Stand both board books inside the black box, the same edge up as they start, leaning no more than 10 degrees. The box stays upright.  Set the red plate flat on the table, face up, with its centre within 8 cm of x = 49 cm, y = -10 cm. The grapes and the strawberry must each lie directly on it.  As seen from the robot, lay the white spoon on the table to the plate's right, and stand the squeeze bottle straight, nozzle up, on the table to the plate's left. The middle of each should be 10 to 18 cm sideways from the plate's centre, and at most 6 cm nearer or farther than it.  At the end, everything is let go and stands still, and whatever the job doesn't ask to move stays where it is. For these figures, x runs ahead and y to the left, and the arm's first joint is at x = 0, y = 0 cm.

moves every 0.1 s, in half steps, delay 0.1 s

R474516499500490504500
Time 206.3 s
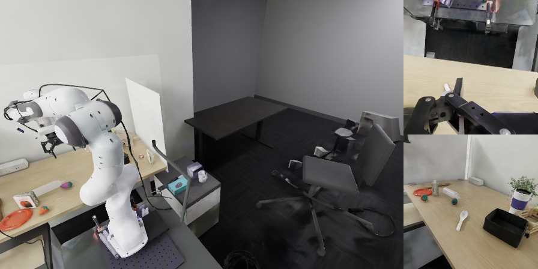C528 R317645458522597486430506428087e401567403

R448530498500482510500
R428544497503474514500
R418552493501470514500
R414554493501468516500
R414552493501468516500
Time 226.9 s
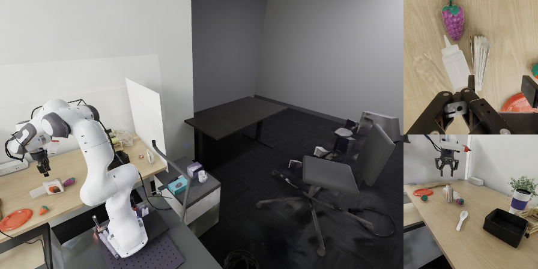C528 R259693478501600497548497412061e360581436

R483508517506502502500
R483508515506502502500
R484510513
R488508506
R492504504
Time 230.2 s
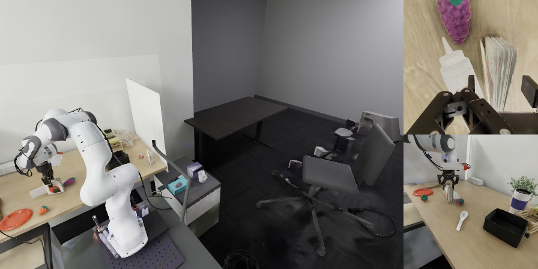C528 R255718480500600499544499410061e350591444

R500508506
R500506506
R500506508
R500506508
R500506506
R498504504
hold
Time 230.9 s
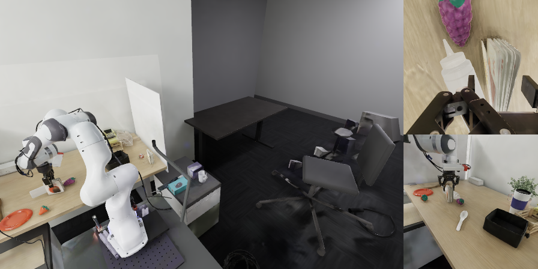C528 R255719481500600500544500410061e350591444

hold
hold
hold
R498498500500500500460
R498500500500500500460
R500500500500500500460
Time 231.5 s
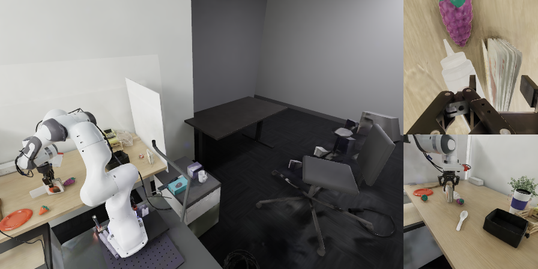C528 R254719481500600500544500410043e350592444

R500500500500500500460
R500500500500500500461
R500500500500500500470
R500500500500500500480
R500500500500500500485
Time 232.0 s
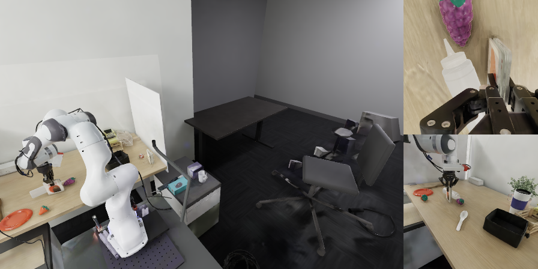C528 R254719481500600500544500410014e350591444

R500500500500500500485
R500500500500500500485
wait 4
R502454490
R503406482
R526378501500494498490
R555362520498490496490
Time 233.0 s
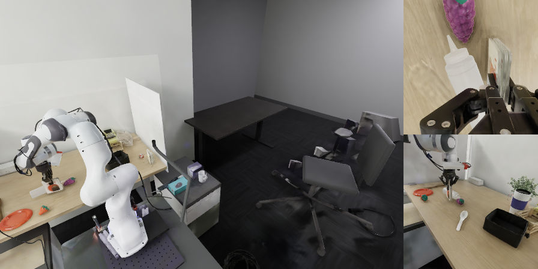C528 R253712481499600501544502410014e352589443

R557394518496492496490
R548436508494492498490
R538474491492494498490
R527494477492494498490
R523498473492494498490
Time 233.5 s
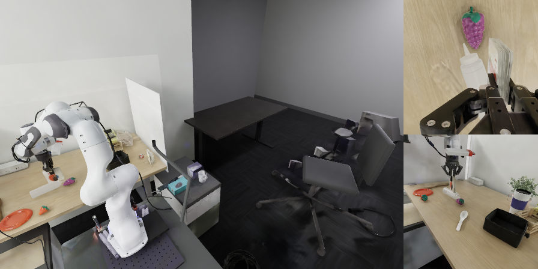C528 R258700486500600503546503411014e358584440

R519494475492494498490
R517490483494496498490
R516488491
R510490498
R506494500
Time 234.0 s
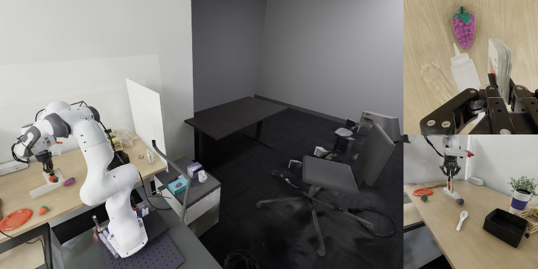C528 R260699484501600500548500412014e359583439

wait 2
R496504500
R496504500
R496502500
R496502500
R496502502
R496502502
R496502502
R496502502
R515496523500498500490
R534490547500494500490
R551484568500492500490
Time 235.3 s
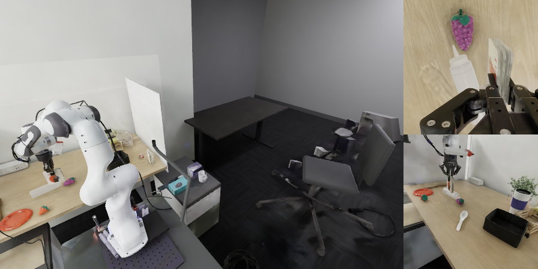C528 R261699485501600500549500413014e360582439

R548484560500492500490
R552482560500492500490
R556482558500490500490
R562484564500490500490
R552486550500492500490
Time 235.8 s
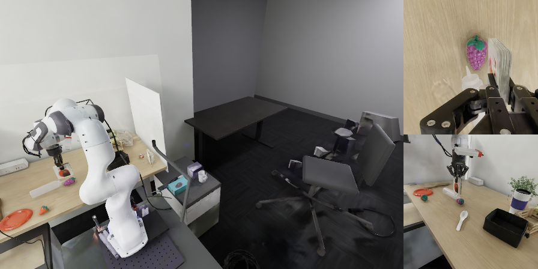C528 R271697500500600500553499415014e363582443

R556488552500490500490
R558488554500490500490
R564488562500488500490
R554490550500492500490
R554490552500490500490
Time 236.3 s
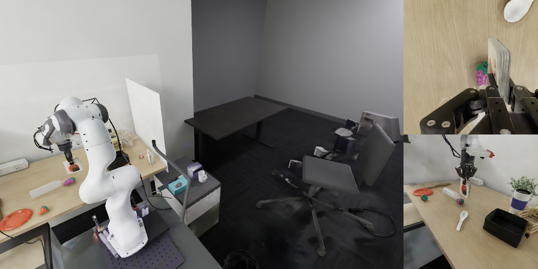C528 R280696512500600499558499418014e367581445

R556490556500490500490
R560488564502488500490
R548488552502492500490
R548486556500492500490
R548486560500490500490
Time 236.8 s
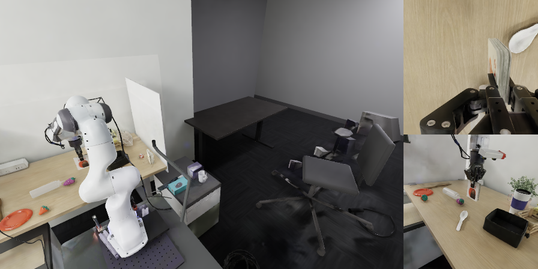C528 R290696522501600500562499422014e370581448

R553486570500488500490
R542488558500490502490
R542492562500490502490
R542496564500490500490
R547496574498490500490
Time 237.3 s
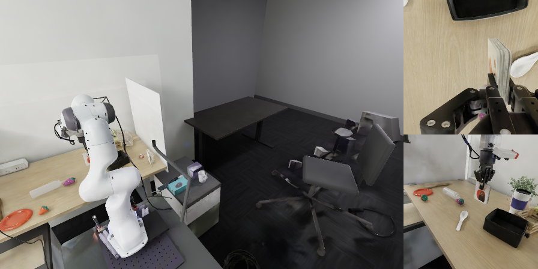C528 R300694533500600500567500425014e372582450

R536498563498492500490
R539500567498492500490
R541502571500490500490
R545502578500488500490
R534502565500490500490
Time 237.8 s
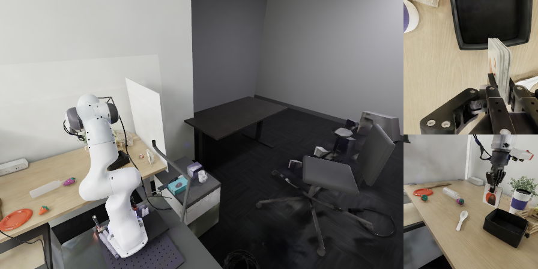C528 R309694545501600500570500429014e374584455

R539506569498490500490
R541508573498490500490
R547510580500488500490
R537508569500492500490
R530532559500492500490
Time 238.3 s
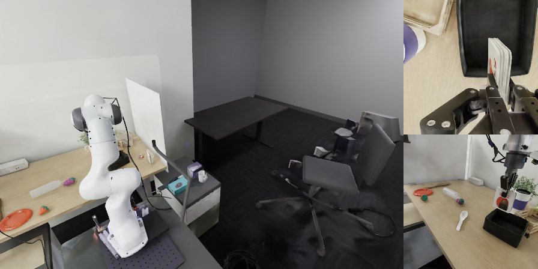C528 R318695556500600500574500433014e376588460

R522554551500492500490
R518566545500492500490
R510572540500494500490
R503566534
R497556528504496502490
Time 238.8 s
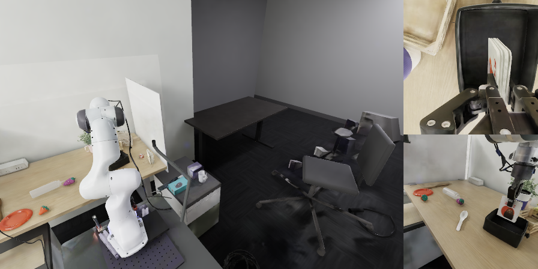C528 R322706560501600497576497435014e376592465

R495546524506498502490
R497536524508498502490
R499528522508498500490
R499524520506498500490
R501524518506498500490
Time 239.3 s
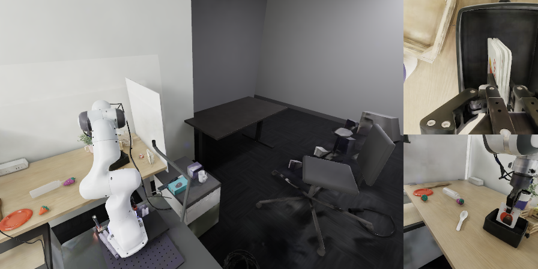C528 R321712561500600497576498435014e375595468

R501524520506498500490
R501524520506498500490
R501520520508498500490
R501514520508498500490
R503508520508498498490
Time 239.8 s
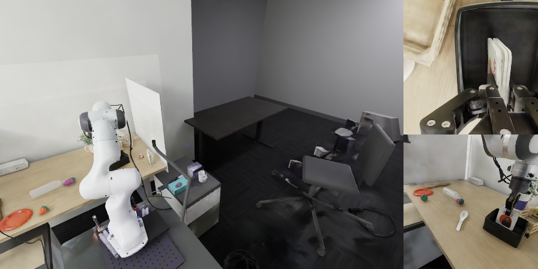C528 R321715561499600497576499435014e375597469

R503506518506498498490
R503504518506498498490
R503504518506498498490
R501504516506498498490
R500504512
R498504506
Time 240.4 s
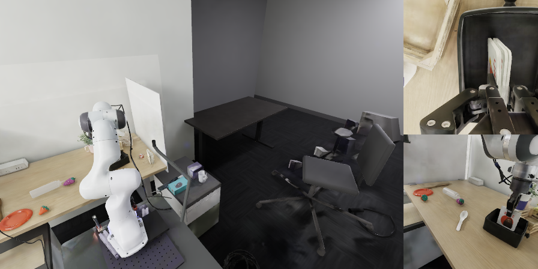C528 R322716563500600499576500435014e374597470

R498502502
hold
hold
hold
hold
R500500500500500500518
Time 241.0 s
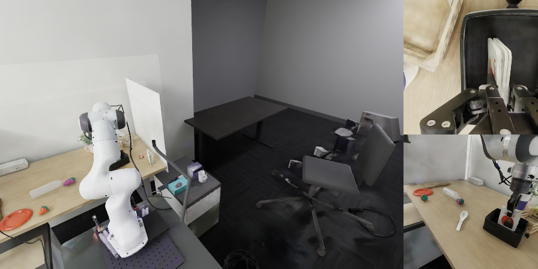C528 R321716563500600500576500436014e374597470

R500500500500500500518
R500500500500500500518
R500500498500500500510
hold
hold
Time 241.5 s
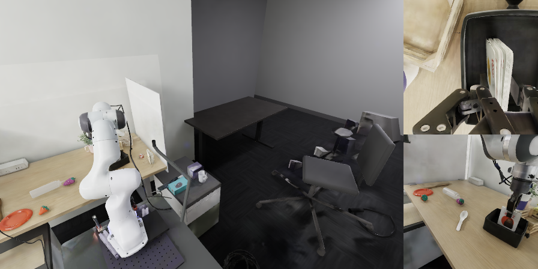C528 R321716563500600500576500436032e374597469

hold
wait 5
R500456498500506502500
R500410498500510504500
R500380498500524508500
R502362492498538512500
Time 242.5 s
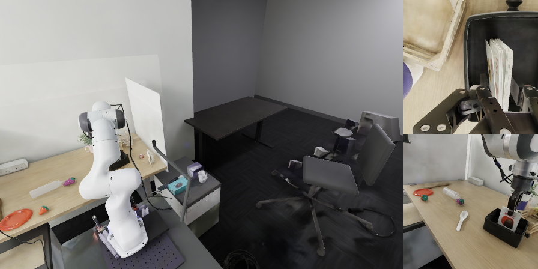C528 R321707565499600503572503431032e375594467

R503362484495548516500
R505370480493552518500
R509378478493552518500
R513384477493554518500
R525388475495554518500
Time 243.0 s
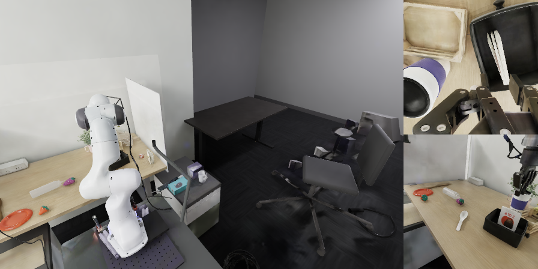C528 R320683567489599506546510412032e379585459

R535390475495554518500
R557402476495554520500
R575414475493554520500
R591444477493552520500
R599470476495550518500
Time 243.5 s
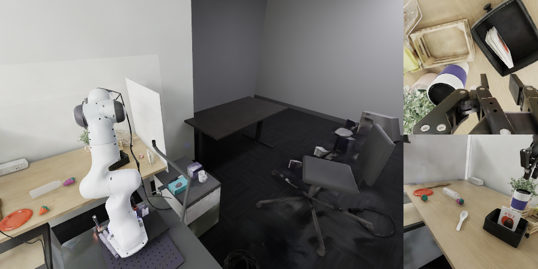C528 R332667568482598511513513402032e385579451

R577490477497538514500
R571508481499538516500
R569518483499540518500
R557516484499534516500
R567522485501538516500
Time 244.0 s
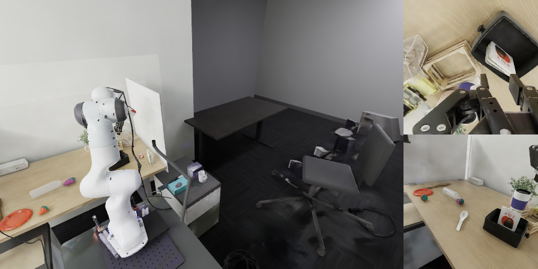C528 R345670568478596514491512401032e389576446

R570524487501540516500
R558520486501534514500
R564524486501536514500
R568526489501540516500
R556522488501536514500
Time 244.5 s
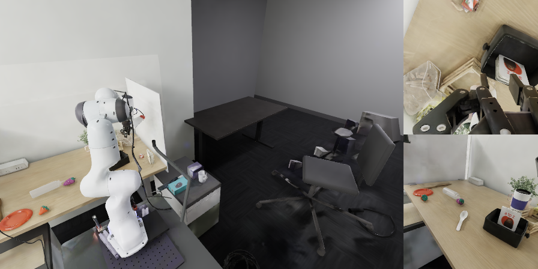C528 R357676568475595520468512406032e392575445

R564526490501538516500
R568526489503540516500
R556520490503534514500
R564524490503536514500
R568526491501540516500
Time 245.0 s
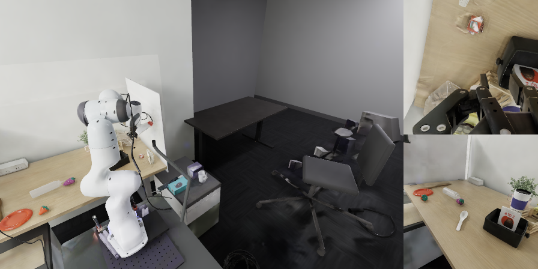C528 R370683569474593527447509416032e394574444

R558520492501536514500
R562524494501536514500
R558524496503536514500
R556524498503534514500
R540518496500524510500
